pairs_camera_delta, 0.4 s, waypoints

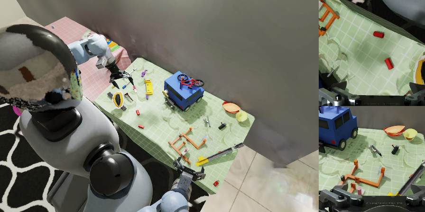R 158 264 904, 36 -28 89, 90 37 -25, 103. L -198 -111 1132, 39 67 63, -91 16 39, 103. Camera 1122, 0 -55 -84

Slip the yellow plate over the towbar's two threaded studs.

L: position x=-8 y=-6 z=+11 rotation rx=+16.0 ry=+3.7 rz=+18.4
